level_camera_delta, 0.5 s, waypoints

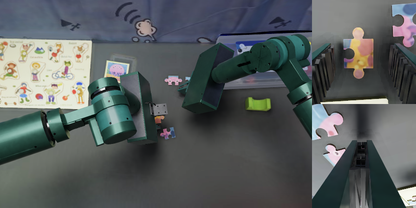R 76 677 243, -36 92 13, -34 0 -94, 2. L -7 685 162, 27 96 6, 14 3 -99, 45. Camera 714, 0 96 28, 100 0 0

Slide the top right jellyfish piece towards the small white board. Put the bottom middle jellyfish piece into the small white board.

R521503541501512502501 L501502502499500499499
